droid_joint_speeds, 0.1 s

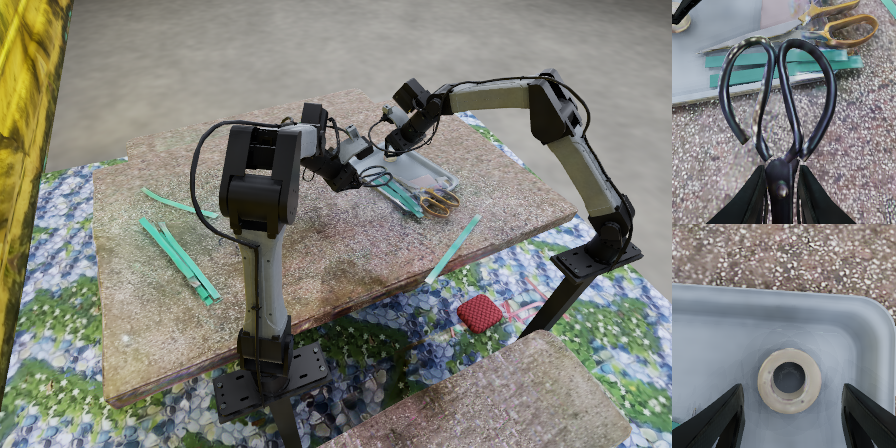R joints 30 139 116 -36 4 6, 519 -118 43, 47 19 -86, 38 -92 1, 59. L joints -30 109 79 -31 34 43, 346 90 118, 8 -69 -72, -99 -12 1, 20. Camera -291 385 715, 64 -25 -73, -36 -93 0

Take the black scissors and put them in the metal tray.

[-0.04, -0.53, -0.65, 0.20, -0.72, -0.90, 0.29, 0.00, 0.00, 0.00, 0.00, 0.00, 0.00, 0.96]
